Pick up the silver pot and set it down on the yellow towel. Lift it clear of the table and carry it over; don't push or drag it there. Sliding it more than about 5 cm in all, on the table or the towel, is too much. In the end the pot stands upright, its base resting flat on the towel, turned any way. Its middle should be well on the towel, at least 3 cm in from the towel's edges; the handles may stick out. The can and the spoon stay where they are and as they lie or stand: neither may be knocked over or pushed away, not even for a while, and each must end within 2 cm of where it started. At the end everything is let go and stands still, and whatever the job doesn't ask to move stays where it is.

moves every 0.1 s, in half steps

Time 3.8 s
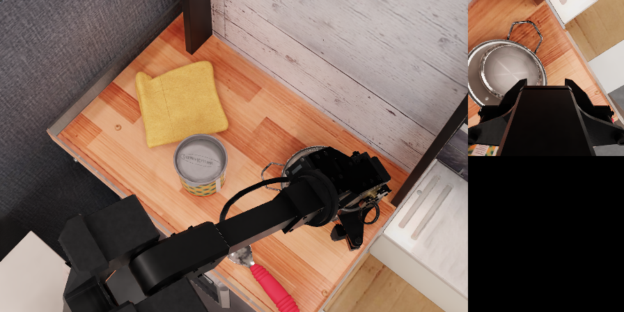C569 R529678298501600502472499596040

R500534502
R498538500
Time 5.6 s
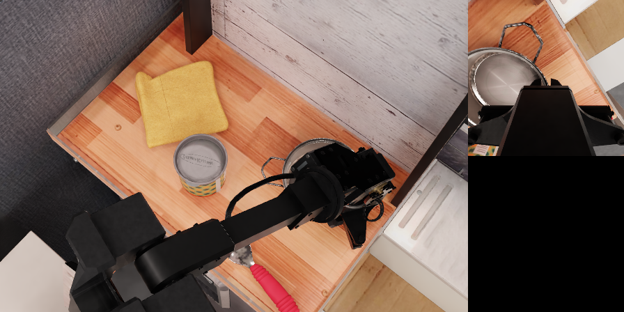C569 R529677298498600500472499596010

R504490501
R505490503
R504492501
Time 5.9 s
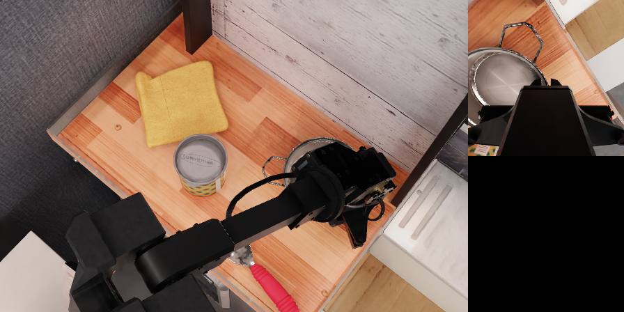C569 R529676298499600500472499596010

R502494502
R500496500
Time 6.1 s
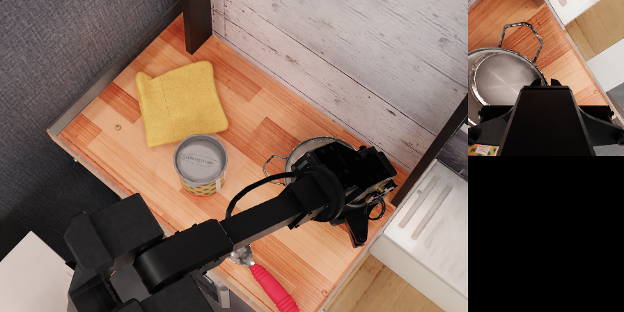C569 R529676298499600500472499596010

hold
hold
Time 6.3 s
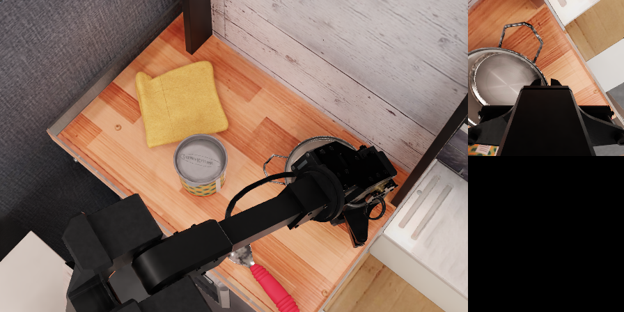C569 R529676298499600501472499596010

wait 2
R484488513500486500491
R469476528500472500491
